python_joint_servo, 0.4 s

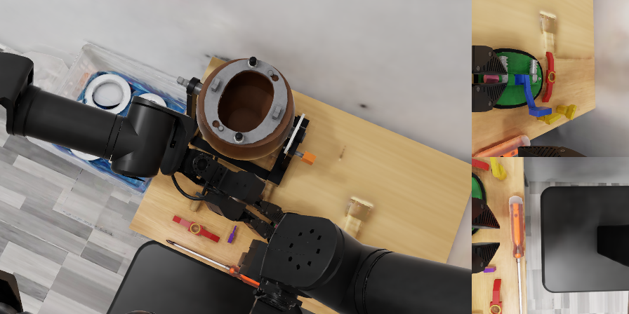R joints -144 -16 143 -142 -25 -2 34, 202 -53 96, -7 5 -100, 0 100 5, 19. L joints 98 131 69 -121 57 17 -16, 292 -62 33, -5 -77 -64, -100 7 0, 10. Camera 211 -4 884, 21 9 -97, 42 -91 0
right.servo_j([-2.516, -0.280, 2.496, -2.478, -0.439, -0.043, 0.600])
right.gripper.move(0.019)
left.servo_j([1.702, 2.285, 1.198, -2.110, 0.989, 0.302, -0.276])
left.gripper.move(0.010)

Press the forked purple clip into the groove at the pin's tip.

right.servo_j([-2.472, -0.270, 2.475, -2.482, -0.396, 0.005, 0.634])
right.gripper.move(0.018)
left.gripper.move(0.000)
